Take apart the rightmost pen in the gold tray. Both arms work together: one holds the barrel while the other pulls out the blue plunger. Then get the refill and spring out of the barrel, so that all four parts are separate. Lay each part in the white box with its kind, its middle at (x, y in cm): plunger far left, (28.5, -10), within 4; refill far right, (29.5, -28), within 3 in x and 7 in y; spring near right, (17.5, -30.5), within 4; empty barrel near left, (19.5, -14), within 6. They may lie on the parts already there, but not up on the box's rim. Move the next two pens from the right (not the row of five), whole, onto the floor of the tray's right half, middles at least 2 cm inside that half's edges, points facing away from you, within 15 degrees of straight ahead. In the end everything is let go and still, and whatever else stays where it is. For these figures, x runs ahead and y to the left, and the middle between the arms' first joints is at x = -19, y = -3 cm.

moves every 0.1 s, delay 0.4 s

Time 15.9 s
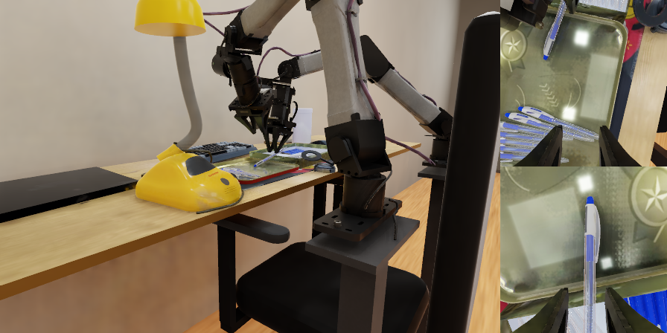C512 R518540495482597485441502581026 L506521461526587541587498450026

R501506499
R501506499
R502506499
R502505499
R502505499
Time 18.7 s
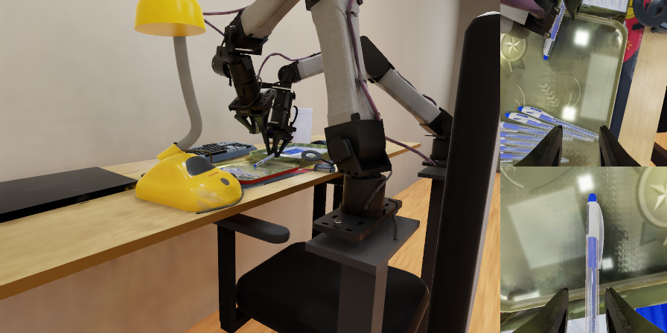C512 R518543495482597485441502581026 L506521461526587541587498450026

R501499501499500499493
R501499501499500499493
R500499501499500500493
hold
hold
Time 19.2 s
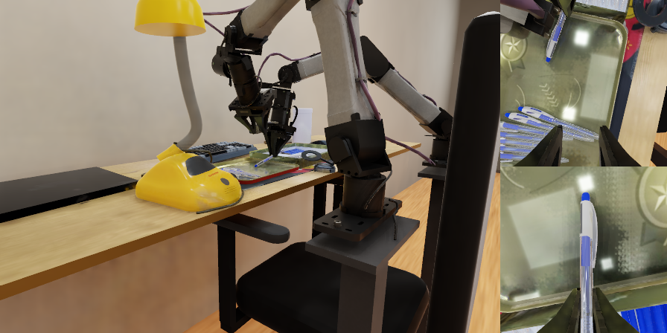C512 R518543495482597485441502581008 L506521461526587541587498450026

R500489501
R500480501
R501474501497498502493
R503472501496496503493
R508476499490491507493 L504500507
R509474501486487513493 L508501513
R509471502482484518493 L509501518
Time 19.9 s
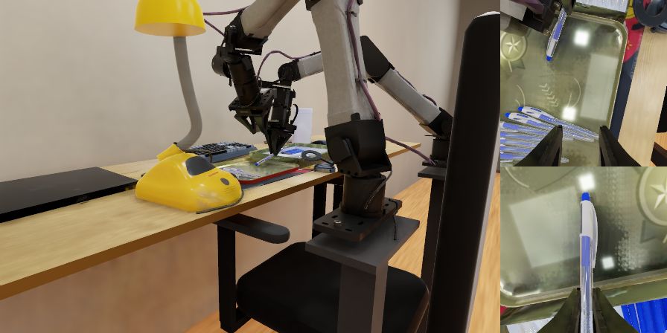C512 R518540495482597485441502581008 L506521461526587541587498450026

R503467501481482524493 L509501523
R498466498480480527493 L505503525
R499467495479479527493 L502506525500497501500
R501468494479478527493 L501510523499497501500
R504468494479479527493 L500511522499497502500
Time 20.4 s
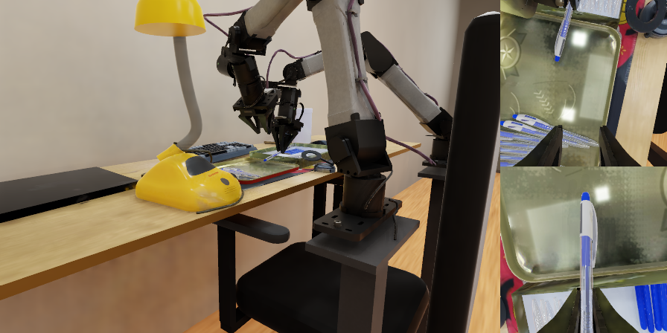C512 R524539495481593469433511574008 L510520463528587540585497448026

R502469494485484522493 L499511522499497502500
R499471493490489516493 L499511522500497503500
R497474493494493512493 L496509518500497502500
R498477495496496509493 L494507513500497502500
R498479496497498507493 L491506510500496502500
